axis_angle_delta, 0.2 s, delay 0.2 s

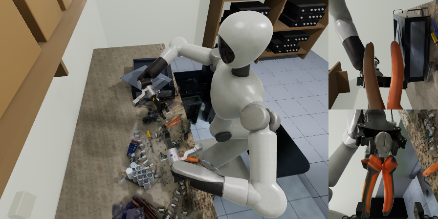R 359 -31 227, -36 91 -19, 21 -12 -97, 69. L 386 76 230, 12 -99 -1, 4 1 -100, 31. Camera 468 596 990, -11 -65 -75, -99 16 0

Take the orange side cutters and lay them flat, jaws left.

right position: -2.2 0.0 -2.4; rotation: -0.64 -0.66 0.39 14.4; gripper: 6.2
left position: -2.9 4.6 -2.7; rotation: 0.47 0.75 0.47 17.5; gripper: 0.0
